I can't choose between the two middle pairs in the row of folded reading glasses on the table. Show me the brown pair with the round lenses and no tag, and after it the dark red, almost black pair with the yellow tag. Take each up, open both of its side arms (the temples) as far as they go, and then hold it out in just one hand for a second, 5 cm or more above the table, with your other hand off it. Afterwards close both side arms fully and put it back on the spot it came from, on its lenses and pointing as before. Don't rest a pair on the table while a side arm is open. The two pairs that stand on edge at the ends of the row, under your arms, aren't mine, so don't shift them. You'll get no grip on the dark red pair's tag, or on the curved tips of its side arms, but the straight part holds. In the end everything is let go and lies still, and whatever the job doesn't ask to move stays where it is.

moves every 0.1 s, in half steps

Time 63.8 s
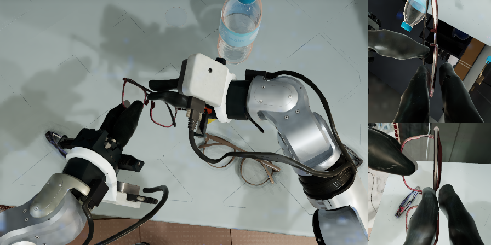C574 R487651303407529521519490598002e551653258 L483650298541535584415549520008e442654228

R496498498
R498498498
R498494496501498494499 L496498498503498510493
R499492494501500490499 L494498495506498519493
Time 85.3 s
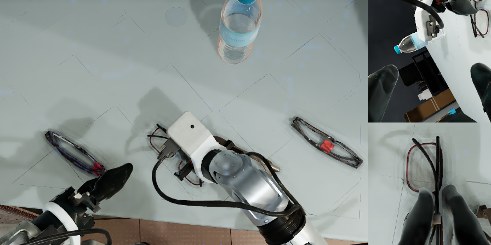C574 R497707298452575545569501572007e545674246 L477670278565538566452588497070e438658207

R500512500
R502508500
R500504500500500498526
R500502500500500498526
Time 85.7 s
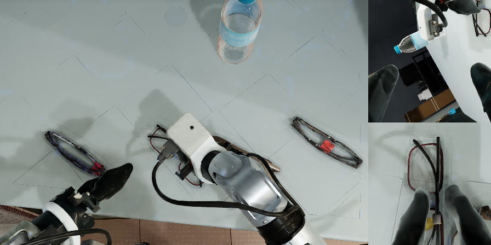C574 R497708298452575546569501572021e545674246 L477670278565538566452588497070e438658207

R502502500498500498519
hold
hold
hold
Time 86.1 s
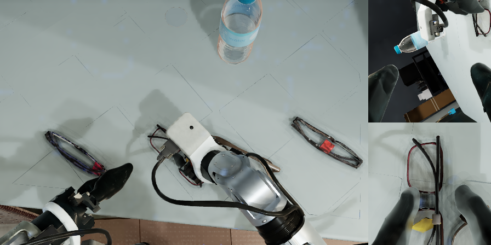C574 R497709298452575545569500572032e545674246 L477670278565538566452588497070e438658207

hold
R509486493502502502500
R515472487
R518438481509500511500
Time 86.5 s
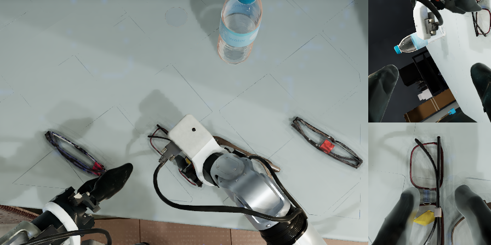C574 R498705297452574547569500572032e546675245 L477670278565538566452588497070e438658207

R520416480513500515500
R514404483518500522539
R509402491522500524539
R505438494515500517525
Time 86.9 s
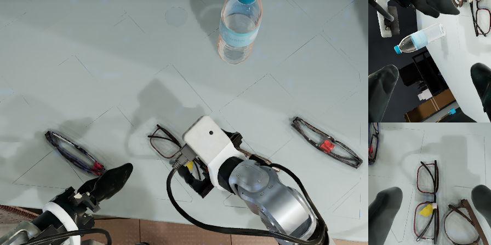C574 R500690295444563554569500572067e549676244 L477670278565538566452588497070e438658207

R502472496507500509507
R502496498
hold
R502504498
R502502498
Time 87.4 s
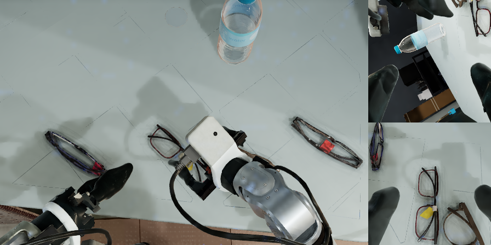C574 R500688294442560555569500572070e549676244 L477670278565538566452588497070e438658207

hold
hold
hold
hold
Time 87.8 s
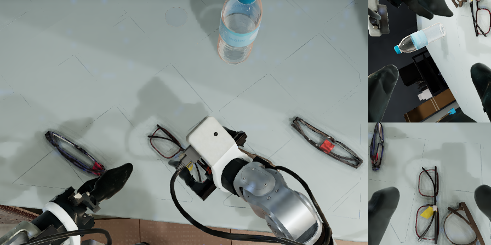C574 R500688294442560555569500572070e549676244 L477670278565538566452588497070e438658207

hold
hold
hold
hold
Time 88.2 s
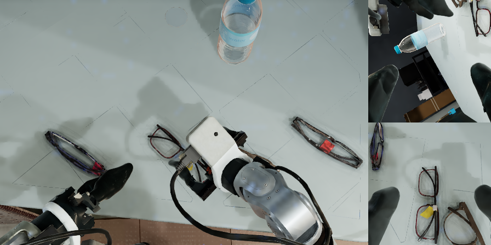C574 R500688294442560555569500572070e549676244 L477670278565538566452588497070e438658207

hold
hold
hold
hold
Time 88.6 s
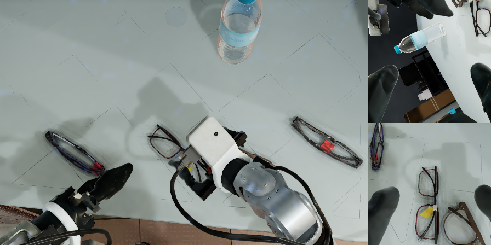C574 R500688294442560555569500572070e549676244 L477670278565538566452588497070e438658207

done
